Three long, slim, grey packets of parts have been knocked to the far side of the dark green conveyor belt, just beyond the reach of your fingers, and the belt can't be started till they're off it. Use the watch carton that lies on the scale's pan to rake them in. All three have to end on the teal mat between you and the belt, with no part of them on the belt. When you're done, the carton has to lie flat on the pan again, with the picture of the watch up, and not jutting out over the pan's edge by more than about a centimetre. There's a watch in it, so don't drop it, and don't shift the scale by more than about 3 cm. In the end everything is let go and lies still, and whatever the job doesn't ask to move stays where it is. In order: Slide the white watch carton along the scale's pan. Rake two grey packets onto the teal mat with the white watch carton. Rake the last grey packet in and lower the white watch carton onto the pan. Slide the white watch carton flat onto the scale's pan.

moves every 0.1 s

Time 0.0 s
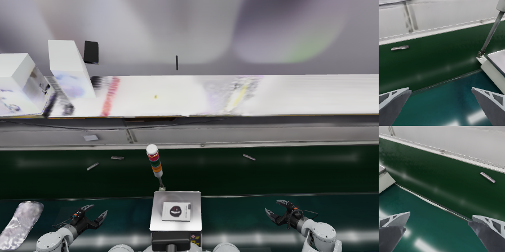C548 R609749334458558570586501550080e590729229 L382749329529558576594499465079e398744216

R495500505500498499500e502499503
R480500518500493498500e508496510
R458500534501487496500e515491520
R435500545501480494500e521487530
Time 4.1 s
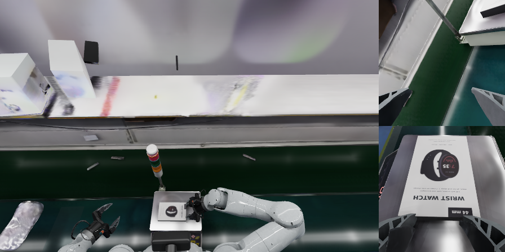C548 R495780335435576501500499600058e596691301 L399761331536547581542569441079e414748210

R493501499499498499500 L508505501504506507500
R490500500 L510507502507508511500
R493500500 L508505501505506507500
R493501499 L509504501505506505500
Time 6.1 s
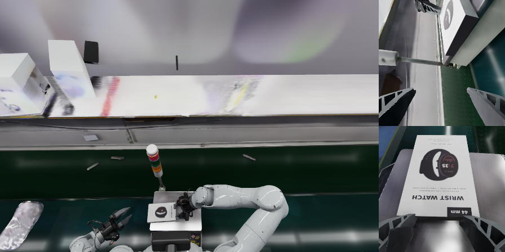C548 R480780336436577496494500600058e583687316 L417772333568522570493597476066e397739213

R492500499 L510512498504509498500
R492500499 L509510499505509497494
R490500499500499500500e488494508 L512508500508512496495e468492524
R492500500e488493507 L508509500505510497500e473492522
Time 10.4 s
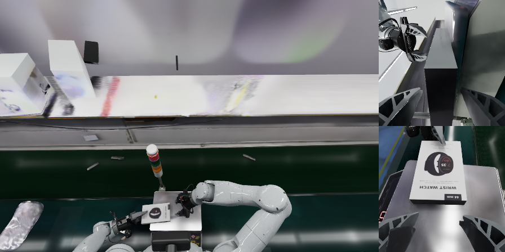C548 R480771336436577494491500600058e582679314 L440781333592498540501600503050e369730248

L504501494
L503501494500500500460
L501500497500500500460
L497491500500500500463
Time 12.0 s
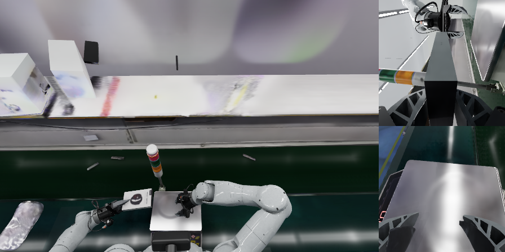C548 R480771336436577494491500600058e582679314 L416759343591485539515599504022e364719257

L499498501
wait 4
L499500502501499500490e500502500
L495504507502497502490e501504500
L491509515504494506490e502507500
L486514523505490509490e502509500
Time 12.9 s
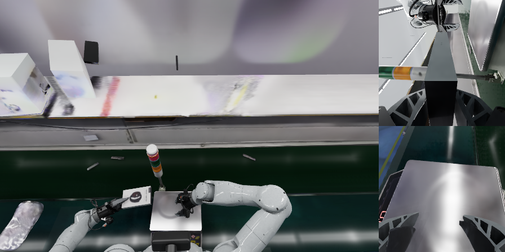C548 R480771336436577494491500600058e582679314 L414761348589488545509599509022e365721257

L480516532507486510490e503512501
L473519540507482512490e504515503
L465520548506479513490e504516505
L457519554506476513490e505518508
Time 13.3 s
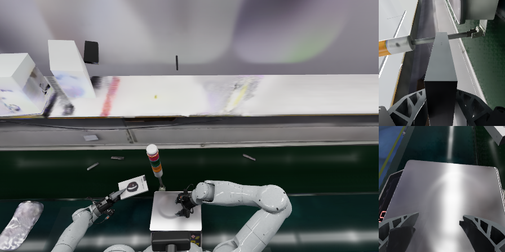C548 R480771336436577494491500600058e582679314 L401769366575497567487597519022e366726259

L449519559505472513490e506520511
L441517562503469512490e507520515
L434514562501468510490e507520519
L429512559500467507490e508520524
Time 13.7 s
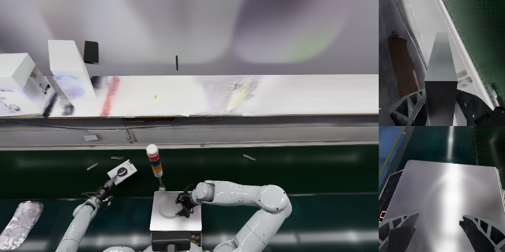C548 R480771336436577494491500600058e582679314 L376776392537504593464593511022e369734265

L426510555498465505490e509518527
L426510548495464502490e509514530
L429507540494465499490e510511533
L434506531494466496490e510508535
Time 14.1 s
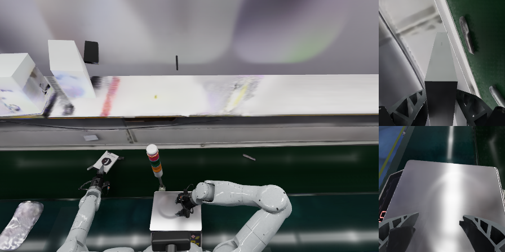C548 R480771336436577494491500600058e582679314 L345781411485512598463591483022e373739276

L441505523493467494490e511504537
L451505517492470492490e510500537
L461503511493472489490e511496537
L471501506494474488490e510493535
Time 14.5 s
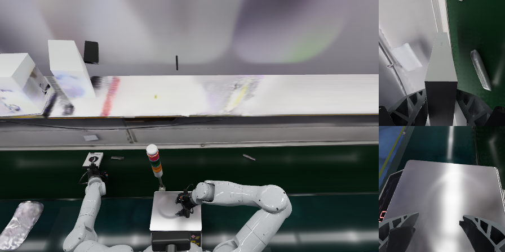C548 R480771336436577494491500600058e582679314 L325784416447528580489591461022e378739290

L481499503494476488490e510491532
L489497501495479489490e510489530
L495495500496482489490e508488526
L499495499497486490490e507489521
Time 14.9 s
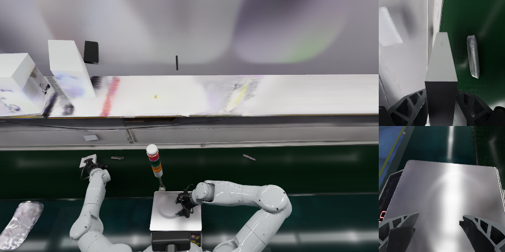C548 R480771336436577494491500600058e582679314 L320784415432544559517587454022e382735301

L502495500498489492490e506490517
L503497500498492494490e505493513
L503498501499496497490e503496508
L502499501e501498503
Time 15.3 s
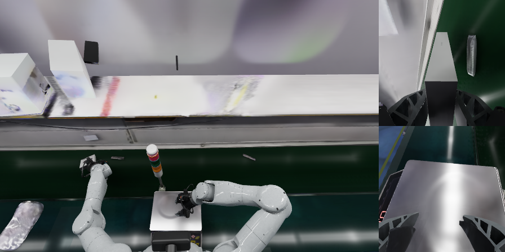C548 R480771336436577494491500600058e582679314 L320783414430550551528585455022e383733305

hold
hold
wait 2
L501500501
L501502500
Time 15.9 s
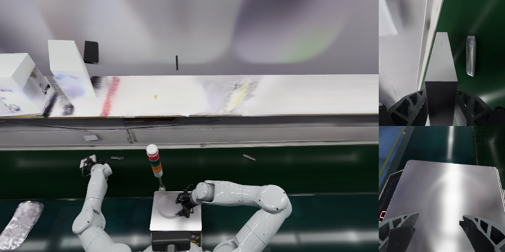C548 R480771336436577494491500600058e582679314 L320783414430550551527585455022e383733306

L501503500
L501504500
L501505500
L501505499
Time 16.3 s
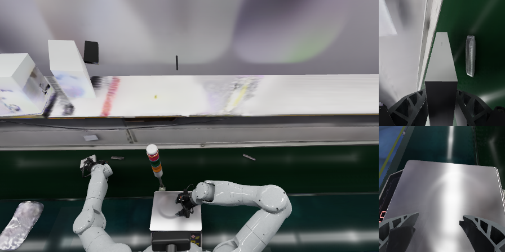C548 R480771336436577494491500600058e582679314 L320784414430549551527585455022e384733306

L501505500
L501504500
L501504500
L501504500
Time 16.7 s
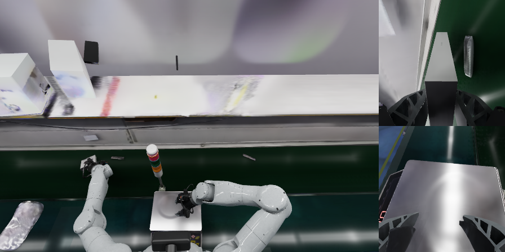C548 R480771336436577494491500600058e582679314 L320785414430549551527585455022e384734306

L501505500
L501505500
L501504500
L501504500
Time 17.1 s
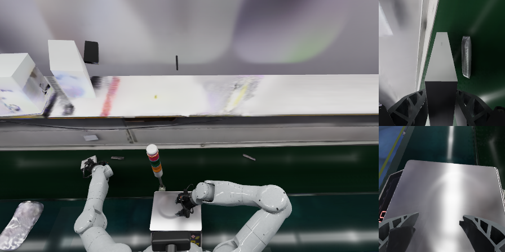C548 R480771336436577494491500600058e582679314 L320786414430550551527585455022e385734306

L501505500
L501505500
L501505500
L501504500
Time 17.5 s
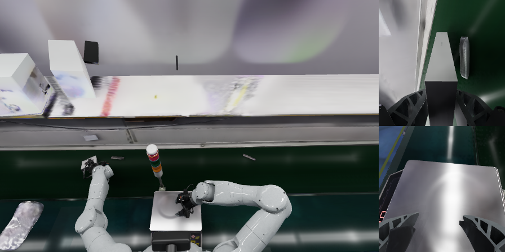C548 R480771336436577494491500600058e582679314 L320787414430550551527585455022e385734306

L501503500
L501504500
L501504500
L501505500
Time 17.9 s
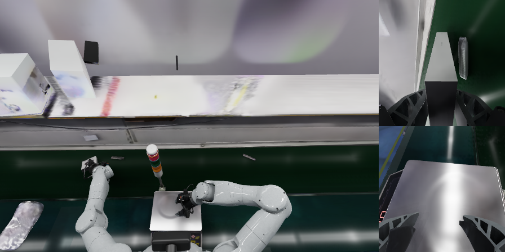C548 R480771336436577494491500600058e582679314 L321788414430550551527585455022e386735307

L501505500
L501505500
L501504500
L501504500
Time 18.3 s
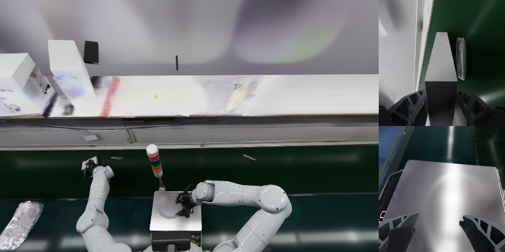C548 R480771336436577494491500600058e582679314 L321789414430550551527585455022e386735307

L501505500
L501505500
L501505500
L501504500
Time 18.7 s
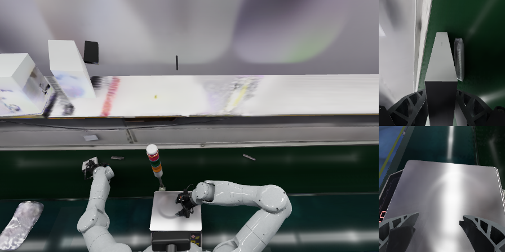C548 R480771336436577494491500600058e582679314 L321790414430550551527585455022e387736307

L501504500
L500505500
L501505500
L501506499
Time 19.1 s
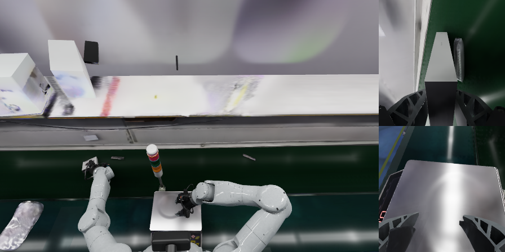C548 R480771336436577494491500600058e582679314 L320791414429549551527585455022e387736308

L502506499
L502507499
L502508499
L500500500500500500490
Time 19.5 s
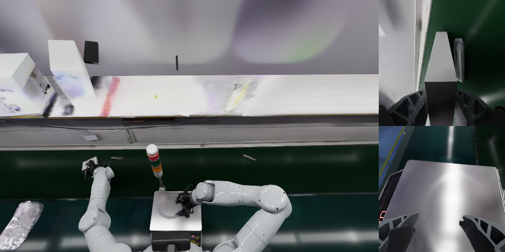C548 R480771336436577494491500600058e582679314 L320791415429548551526586456022e388736308

L500500500
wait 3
L502495497495500496490
L504489494490500492490
L504486493488500491490
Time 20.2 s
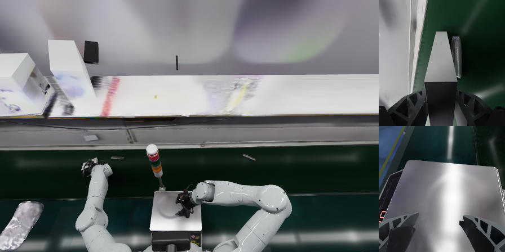C548 R480771336436577494491500600058e582679314 L321789413432556548531581450022e386733308

L504487494488500492490
L506488493488500492490
L507489490488500492490
L507491488489500493490
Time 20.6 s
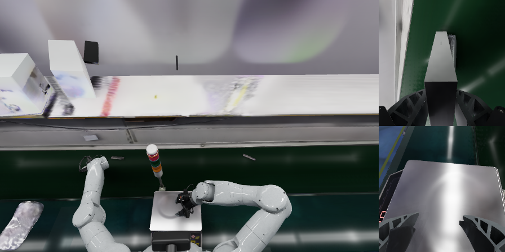C548 R480771336436577494491500600058e582679314 L324784409440572535540565435022e385725311

L506492488491500494490
L505494489492500494490
L506495489492501495490
L507496488492501495490
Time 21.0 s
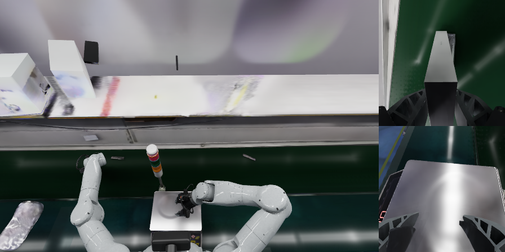C548 R480771336436577494491500600058e582679314 L326781405446580526544554428022e384721312

L508497487492502495490
L506498487491506494490
L502497488491510495490
L499497488492510496490
